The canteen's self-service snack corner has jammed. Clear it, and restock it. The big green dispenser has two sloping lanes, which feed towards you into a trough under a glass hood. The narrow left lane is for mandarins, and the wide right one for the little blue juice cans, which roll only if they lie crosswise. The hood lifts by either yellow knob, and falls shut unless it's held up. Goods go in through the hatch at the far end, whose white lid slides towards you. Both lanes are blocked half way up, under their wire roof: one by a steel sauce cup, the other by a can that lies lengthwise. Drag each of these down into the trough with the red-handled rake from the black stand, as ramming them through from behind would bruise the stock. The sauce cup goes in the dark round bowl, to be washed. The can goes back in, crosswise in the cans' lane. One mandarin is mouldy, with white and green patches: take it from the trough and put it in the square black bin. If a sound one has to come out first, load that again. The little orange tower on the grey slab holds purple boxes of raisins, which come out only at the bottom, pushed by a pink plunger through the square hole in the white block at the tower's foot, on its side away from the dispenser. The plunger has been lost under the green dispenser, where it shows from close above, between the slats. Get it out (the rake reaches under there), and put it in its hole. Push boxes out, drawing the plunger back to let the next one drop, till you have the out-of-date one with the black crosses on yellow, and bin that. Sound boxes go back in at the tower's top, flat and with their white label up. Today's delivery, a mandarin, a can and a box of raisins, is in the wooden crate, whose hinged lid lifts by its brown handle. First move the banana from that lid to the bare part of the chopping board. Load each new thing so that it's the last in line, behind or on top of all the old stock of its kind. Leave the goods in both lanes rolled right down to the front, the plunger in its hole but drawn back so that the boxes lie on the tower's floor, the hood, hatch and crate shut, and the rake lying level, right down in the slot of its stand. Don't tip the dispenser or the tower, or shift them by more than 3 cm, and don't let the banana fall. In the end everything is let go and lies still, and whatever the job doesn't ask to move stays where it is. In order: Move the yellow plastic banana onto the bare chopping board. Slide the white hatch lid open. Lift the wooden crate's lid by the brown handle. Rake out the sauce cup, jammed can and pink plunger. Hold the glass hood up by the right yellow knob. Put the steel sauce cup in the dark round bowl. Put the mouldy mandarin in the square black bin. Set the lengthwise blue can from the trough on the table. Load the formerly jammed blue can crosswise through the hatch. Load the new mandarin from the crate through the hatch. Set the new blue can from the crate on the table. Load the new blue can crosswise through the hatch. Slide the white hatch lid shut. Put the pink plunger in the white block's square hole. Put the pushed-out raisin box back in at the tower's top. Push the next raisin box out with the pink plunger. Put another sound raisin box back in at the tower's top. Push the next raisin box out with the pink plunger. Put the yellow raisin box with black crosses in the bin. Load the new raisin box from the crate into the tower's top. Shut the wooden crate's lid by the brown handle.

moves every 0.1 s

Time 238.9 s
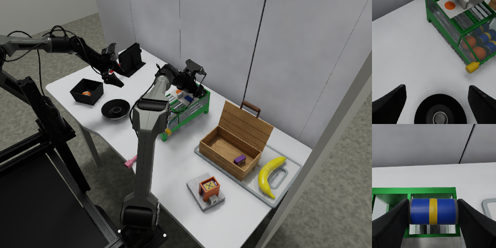C547 R516675468556565551567500426057 L435663469564577508514499401080

R499504500
R499502500
hold
hold
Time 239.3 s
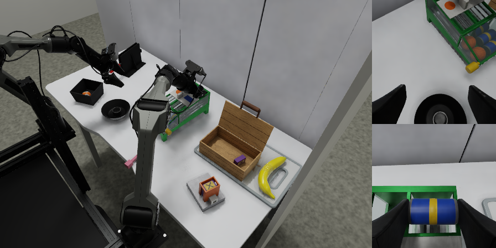C547 R516675468556565551568499426057 L435663469564577508514499401080

R500500500500499500514
R500500500500499500513
R500500500500499500508
hold
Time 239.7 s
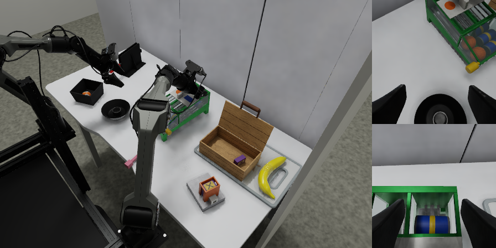C547 R516675468556565552568500427069 L435663469564577508514499401080

hold
hold
R498495497
R495489496
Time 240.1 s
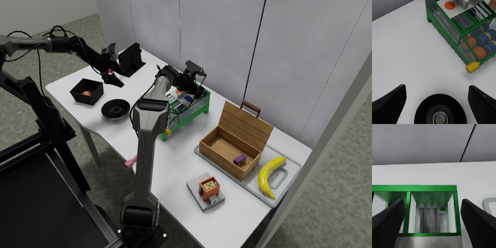C547 R516676468556565551568500427069 L435663469564577508514499401080

R486477488
R477467481
R466472477499500501511
R461480477499501502511
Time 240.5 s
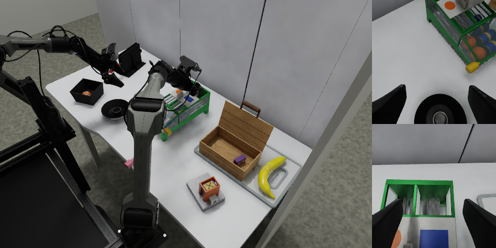C547 R509667463555565552569500428077 L435663469564577508514499401080

R462489478498501503506
R463496479498502503510
R466499482498501503510
R470500485498501503505
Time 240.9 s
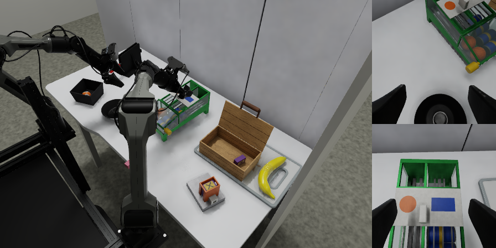C547 R497666457553567552569501428089 L435663469564577508514499401080

R475500487
R480500488
R485500491
R487499492499502501500
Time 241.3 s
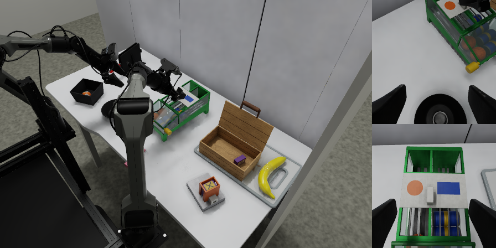C547 R491666455552569551569501428089 L435663469564577508514499401080

R490498493
R490498493
R490498493499501501500
R490499492
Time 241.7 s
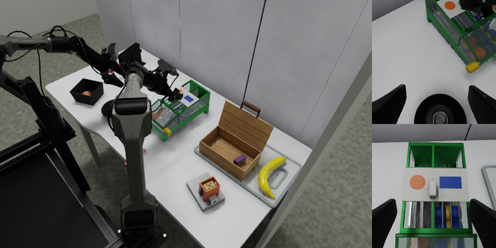C547 R488666453552569550569501428089 L435663469564577508514499401080

R490499492
R492499493
R495498495
R498498496
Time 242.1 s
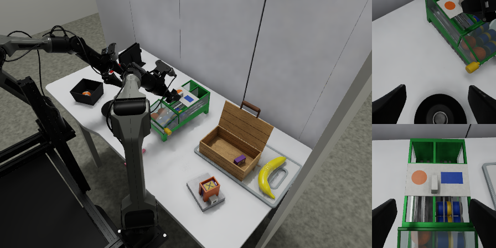C547 R486667452552570550569501428089 L435663469564577508514499401080

R499498496
R498498497
R498498497
R499498497
R499497497
R498497497
R498497497
R499498497
R498498497
R498497497
R498497497
R502501501499501500495
R507505504499501500495
R514512510499501500492
R519520516499501500492
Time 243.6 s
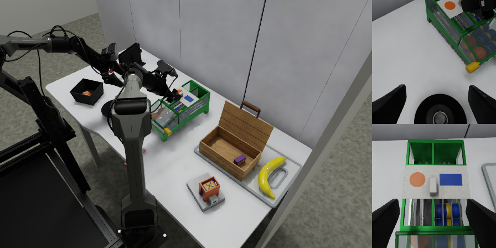C547 R489668454552570549568501427080 L435663469564577508514499401080

R521522518499500500492
R518521519499500500492
R514515515500499500492
R508510512500499500492
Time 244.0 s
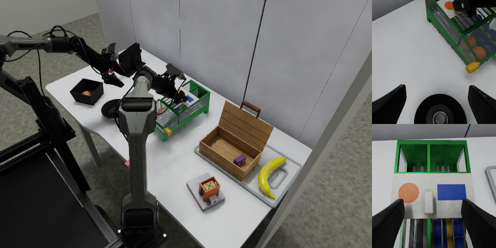C547 R495675458553570548567500426069 L435663469564577508514499401080

R504505508500499500492
R501501505500499500492
R500500503500499500492
R499500502500500500492
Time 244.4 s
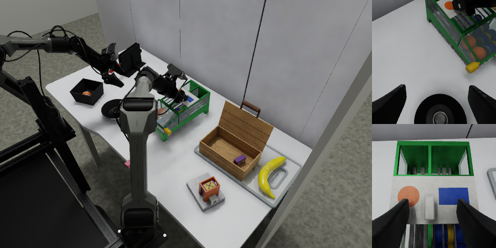C547 R496676460553570548568500426057 L435663469564577508514499401080

R499500502500500500492
R499500502500500500492
R499501502500500500492
R499500502500500500492
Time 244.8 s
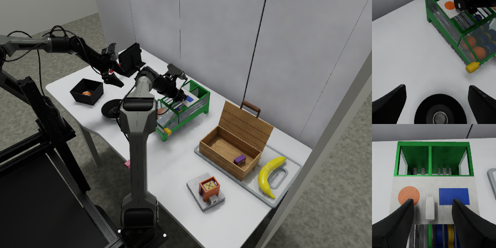C547 R496676460552570548568500426045 L435663469564577508514499401080

R499501502500500500492
R499500502500500500492
R499501502500500500492
R499500502500500500492
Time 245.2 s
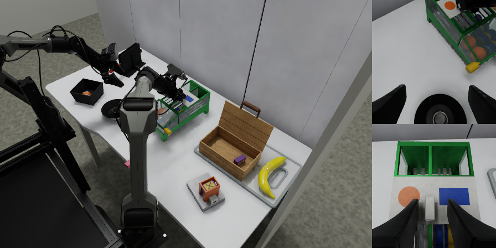C547 R496676460552570548568500426033 L435663469564577508514499401080

R499500501500500500492
R499500501500500500492
R499501502500500500492
R499501502500500500492
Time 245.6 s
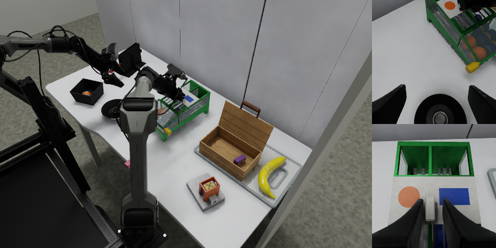C547 R496676460552570548568500426021 L435663469564577508514499401080

R499500501500500500492
R499500501500500500492
R500501501500500500493
R500501500500501500494
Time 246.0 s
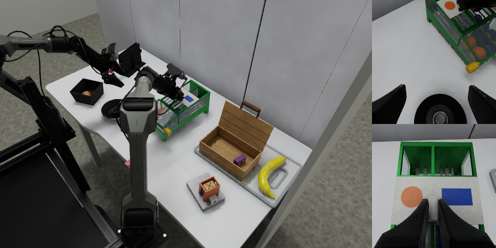C547 R496676460552570549568501427011 L435663469564577508514499401080

R501500500499501500495
R501501499499501500495
R501500499499501500495
R501500500500501500495
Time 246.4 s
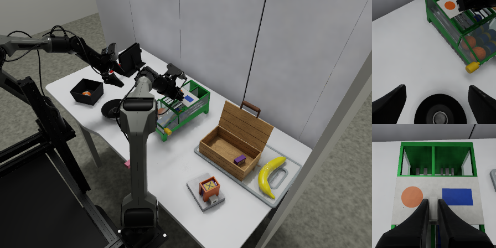C547 R496676460552570549569501427011 L435663469564577508514499401080

R504500503500501500506
R508499506
R516498513
R521497519
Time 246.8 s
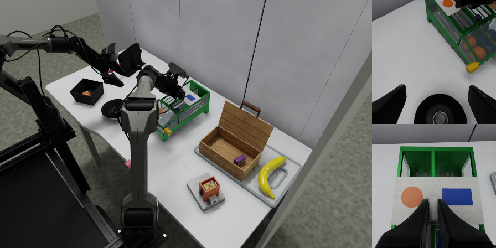C547 R498676463552570549568500427011 L435663469564577508514499401080

R525496522
R525496522
R520497517
R515498512
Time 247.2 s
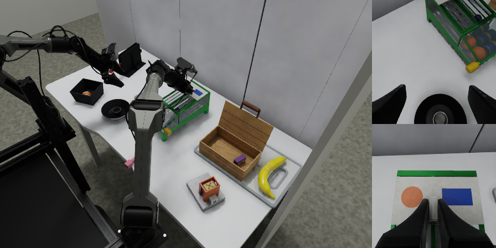C547 R506675470552570549568500427011 L435663469564577508514499401080

R509499506
R505500503
R502500501499500500523
R501500501500500500523
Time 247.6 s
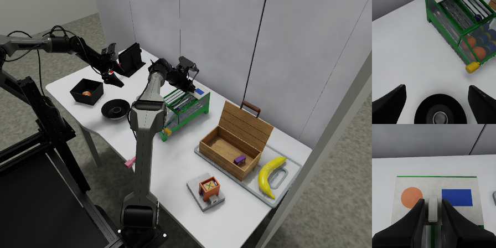C547 R508674471552570549568500427026 L435663469564577508514499401080

R501500500500500500514
hold
hold
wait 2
R496496499500500500505
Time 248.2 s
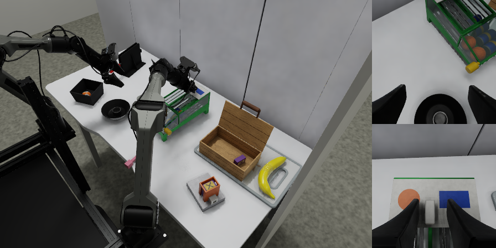C547 R508674471553570548568500426034 L435663469564577508514499401080

R494491497500500500505
R486482490500500500518
R479473484500500501516
R476472482500500501533
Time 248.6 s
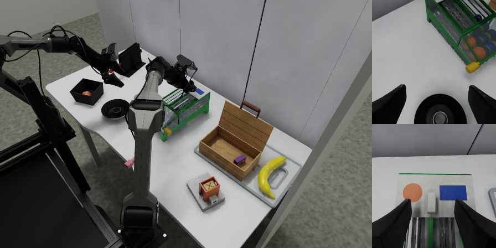C547 R505670468552570549569500427059 L435663469564577508514499401080

R478477484500501500526
R482485486500501500513
R486491488
R489492490
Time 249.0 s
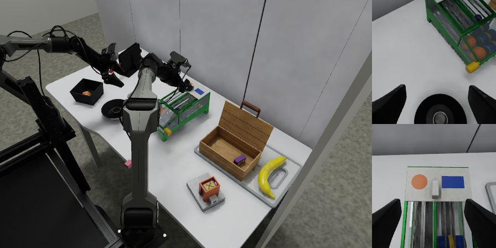C547 R499666465552570549569500427078 L435663469564577508514499401080

R492492492
R492493492499501500512
R492493492499501500512
R492493492499501500506
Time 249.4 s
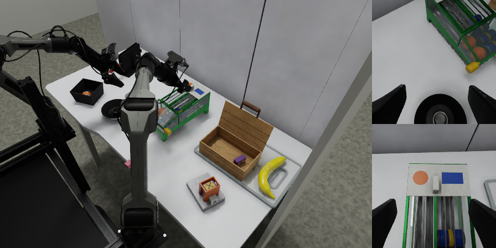C547 R497664463552570549569500427089 L435663469564577508514499401080

R492493492
R494494493
R496496495
R498497496
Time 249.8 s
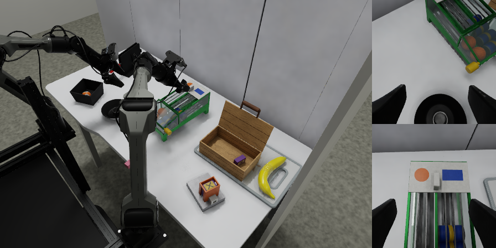C547 R495663462552570549569500427089 L435663469564577508514499401080

R498497496
R499497496
R499496497
R499496497
R498496497
R499496497
R499496497
R499496497
R499496497
R499496497
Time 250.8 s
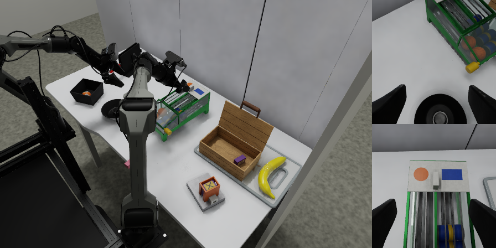C547 R495663462552570548568500427089 L435663469564577508514499401080

R499496498
R499497499
R499499499
hold
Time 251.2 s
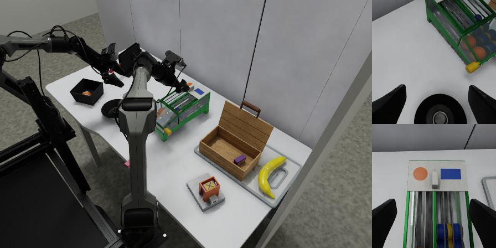C547 R495663461552571548568499427089 L435663469564577508514499401080

hold
hold
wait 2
R494503494498499502494
R489506488496498504494
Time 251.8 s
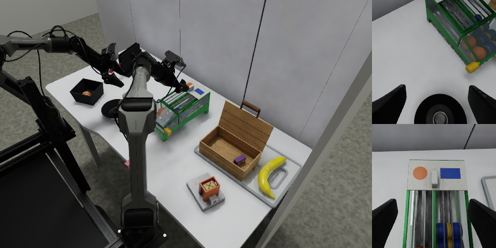C547 R494663460552571548568499427086 L435663469564577508514499401080

R481511479493497507488
R474515472491496510488
R472517470490495511490
R471518469490495512489
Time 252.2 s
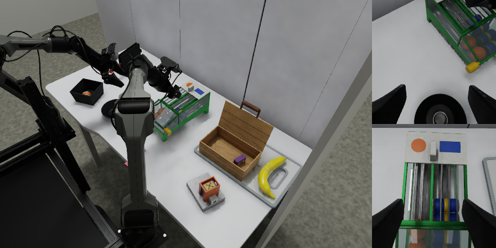C547 R488666453544578543570499429072 L435663469564577508514499401080

R472518468490495511492
R471519467490495511500
R479513478493496508500
R479513477493496509500
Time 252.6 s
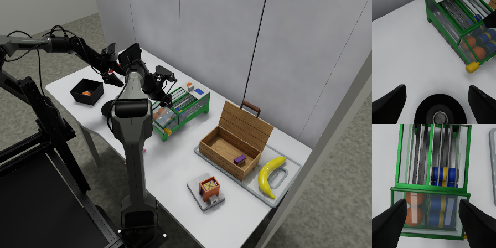C547 R480671442533587536574500432064 L435663469564577508514499401080

R478515474492496509500
R474517469490496510500
R480513478493497508500
R480514477493497508500
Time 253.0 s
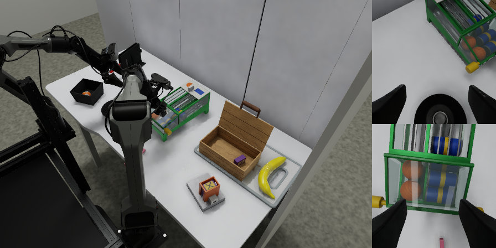C547 R473675433524593529576501435064 L435663469564577508514499401080

R479515473492497509500
R475518467490496510500
R480513477492497508500
R480513476492497508500
